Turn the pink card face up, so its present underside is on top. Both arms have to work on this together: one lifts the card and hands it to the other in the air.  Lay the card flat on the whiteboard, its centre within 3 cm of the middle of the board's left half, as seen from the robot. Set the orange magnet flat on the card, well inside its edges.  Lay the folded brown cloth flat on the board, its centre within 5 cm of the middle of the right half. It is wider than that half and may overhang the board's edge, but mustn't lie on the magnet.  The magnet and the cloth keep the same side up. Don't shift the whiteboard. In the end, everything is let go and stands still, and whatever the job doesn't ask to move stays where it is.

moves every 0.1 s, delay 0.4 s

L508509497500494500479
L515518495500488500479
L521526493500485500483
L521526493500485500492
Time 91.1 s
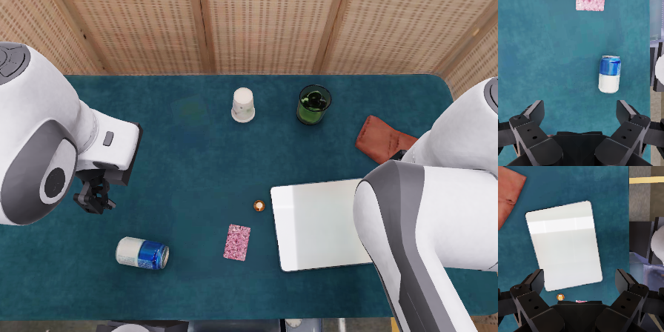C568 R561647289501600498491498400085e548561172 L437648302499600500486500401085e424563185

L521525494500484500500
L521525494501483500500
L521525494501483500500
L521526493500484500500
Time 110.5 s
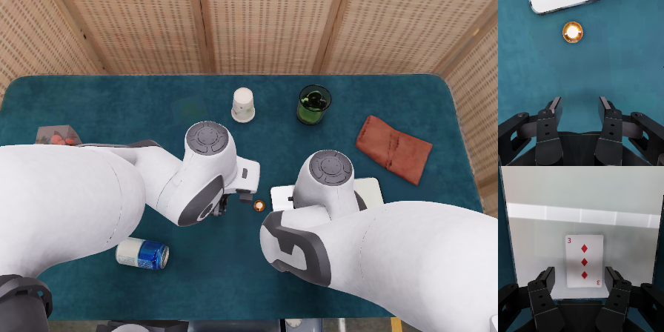C568 R534709302500600500508500400056e545558231 L482706312500600499488499401044e439559247

R530498517 L514507501
R529499517499502501500 L514507501
R530499517 L514506501
R530499517500501500500 L514506502
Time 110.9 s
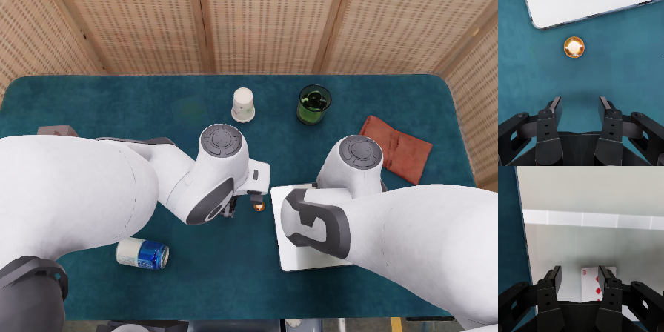C568 R548708309501600500505500400045e548559235 L489708312500600499488499401044e441561251

R529499517500501500500 L514506501
R528499516500502500500 L514507501
R529499517 L514507501
R530498517500501500500 L514507502
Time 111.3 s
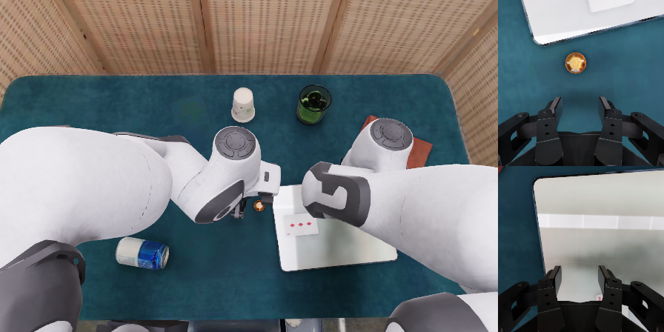C568 R559708315500600500503500400045e549560238 L493710311500600499488499401044e442562254

R529499516499502501500 L514507502
R530499517 L514506501
R529499517500501501500 L514506501
R529499517500502500500 L508504501
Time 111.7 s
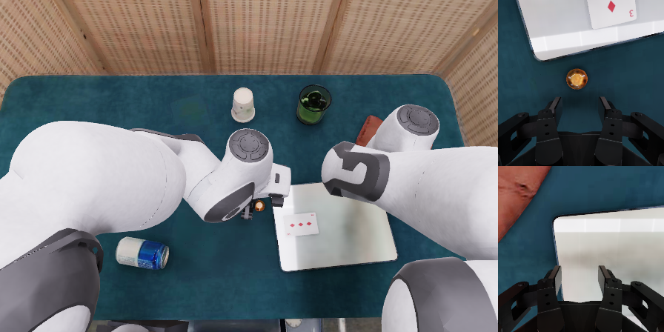C568 R572707322501600500500500400045e551563243 L499712311500600499488499401044e445564257

R528499516 L503503501
R529498518500501501500 L499501501
R530498518500502501500
R530499517
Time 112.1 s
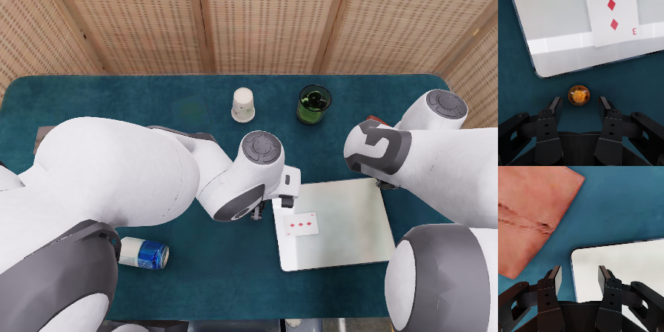C568 R585706329500600500498500400045e554566249 L504714311500600499488499401044e447566260

R528500517500501501500
R528499518500502501500
R529499517
R529498518500501501500
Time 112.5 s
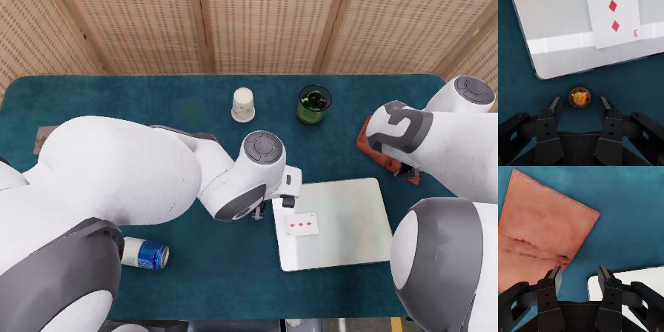C568 R598705336501600500495500400045e557569254 L504715311500600499489499401044e448567260

R528499518500502501500
R529499518
R528499518500501501500
R516500511
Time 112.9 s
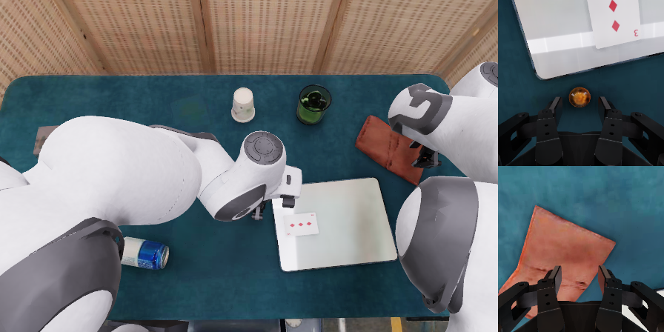C568 R610705342501600500493500400045e561574260 L504715311500600499489499401044e448567260

R514500509500501501500
R513500509
R518500511
R512501507
